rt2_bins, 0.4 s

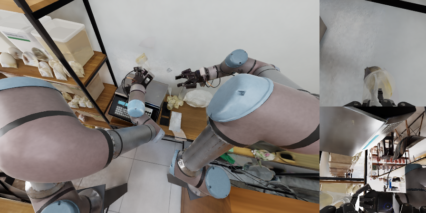R 521 -250 417, 6 95 -31, -100 7 1, 56. L 634 -38 431, 99 -15 -6, 10 22 97, 3. Camera 78 -14 884, 51 -17 -84, -18 -98 9

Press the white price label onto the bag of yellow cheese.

0 128 128 128 128 128 128 0 139 136 118 119 184 135 254
